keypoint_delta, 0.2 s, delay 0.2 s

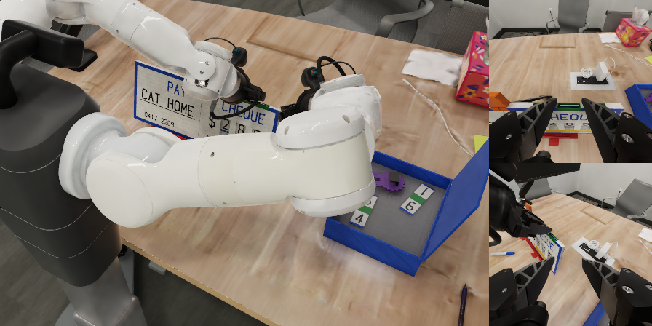R 120 748 826, -25 67 70, 94 0 34, 47. L 4 782 925, 32 74 60, 88 0 -47, 44. Camera 1009, 0 74 67, 100 0 0

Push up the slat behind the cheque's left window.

R500500500496500498504500502 L491484487496500502504500498
